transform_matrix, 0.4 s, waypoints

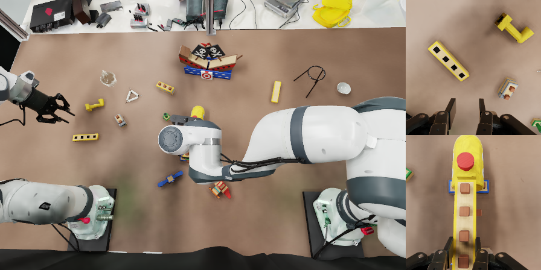R 247 96 115, 24 -4 -97, -16 -99 0, 31. L 346 623 178, -11 -31 -94, 83 -55 8, 35. Camera 10 0 946, 31 4 -95, 1 -100 -4
right matrix: 0.956 -0.163 0.244 0.247 -0.158 -0.987 -0.039 0.096 0.247 -0.002 -0.969 0.115; gripper: 0.031
left matrix: 0.545 0.831 -0.113 0.346 0.774 -0.551 -0.313 0.623 -0.322 0.083 -0.943 0.178; gripper: 0.035

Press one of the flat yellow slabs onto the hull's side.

right matrix: 0.956 -0.163 0.243 0.245 -0.157 -0.987 -0.043 0.093 0.247 0.003 -0.969 0.117; gripper: 0.000
left matrix: -0.027 1.000 0.009 0.308 0.964 0.028 -0.264 0.682 -0.264 0.002 -0.964 0.130
